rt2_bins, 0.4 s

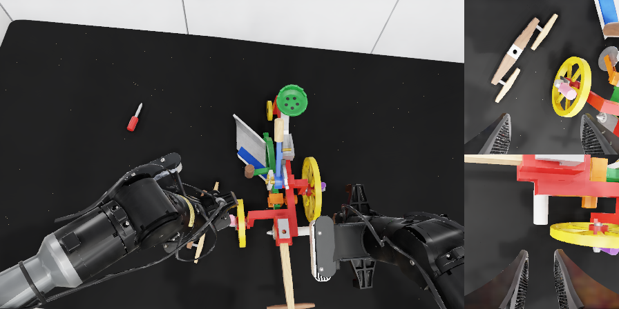R 250 -154 121, 23 29 -93, 95 14 28, 19. L 242 51 143, 18 -21 -96, 44 -86 27, 54. Camera 103 -8 800, 36 3 -93, 9 -100 0

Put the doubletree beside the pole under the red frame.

0 127 124 130 128 128 128 208 115 136 102 164 101 89 118
